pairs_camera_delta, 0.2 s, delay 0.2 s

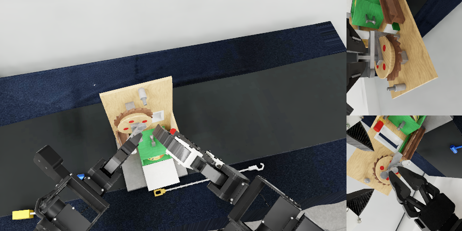R -22 36 807, -67 -50 54, -47 -26 -84, 84. L -88 58 830, 47 -55 69, 46 -51 -73, 16. Camera 1007, 0 -44 -90

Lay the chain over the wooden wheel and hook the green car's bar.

R: rotation rx=-0.1 ry=+0.1 rz=+0.0 | L: position x=+0 y=+2 z=-1 rotation rx=+0.4 ry=+0.3 rz=+0.0 grip=-16
